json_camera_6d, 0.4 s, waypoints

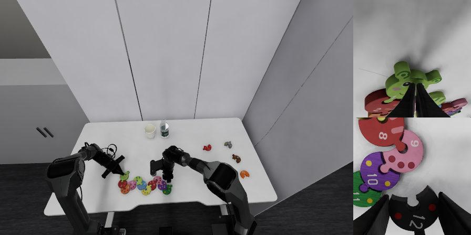R -60 314 840, -17 69 70, -13 -72 68, 49. L -312 320 870, 51 70 50, 66 -69 30, 0. Camera 880, 1 -69 -72
{"right": {"position": [-0.060, 0.314, 0.840], "rotation": [-0.977, -0.026, -0.212, -0.129, -0.719, 0.683], "gripper": 0.049}, "left": {"position": [-0.312, 0.320, 0.870], "rotation": [-0.555, -0.175, 0.813, 0.658, -0.691, 0.299], "gripper": 0.000}}

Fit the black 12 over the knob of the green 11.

{"right": {"position": [-0.040, 0.345, 0.814], "rotation": [-0.922, 0.126, -0.365, -0.348, -0.681, 0.644], "gripper": 0.039}, "left": {"position": [-0.314, 0.324, 0.871], "rotation": [-0.559, -0.187, 0.808, 0.663, -0.685, 0.301], "gripper": 0.000}}
